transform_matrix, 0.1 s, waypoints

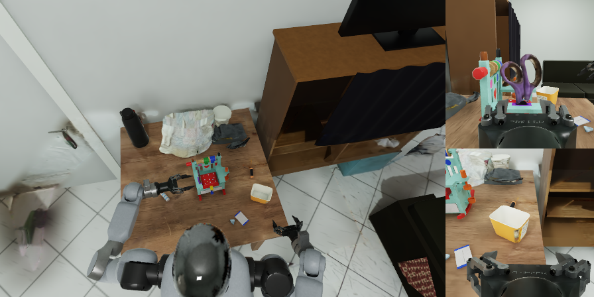R 293 -349 132, 77 20 -60, 24 -97 -1, 102. L 459 118 170, 30 -95 -8, -95 -30 0, 58. Camera -81 -37 1403, 52 0 -86, 3 -100 2
right matrix: 0.586 0.239 0.774 0.293 0.135 -0.971 0.198 -0.349 0.799 -0.011 -0.601 0.132; gripper: 0.102
left matrix: 0.028 -0.953 0.301 0.459 -0.074 -0.302 -0.950 0.118 0.997 0.004 -0.079 0.170; gripper: 0.058

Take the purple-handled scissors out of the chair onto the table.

left matrix: 0.017 -0.961 0.277 0.462 -0.066 -0.278 -0.958 0.113 0.998 -0.002 -0.069 0.170
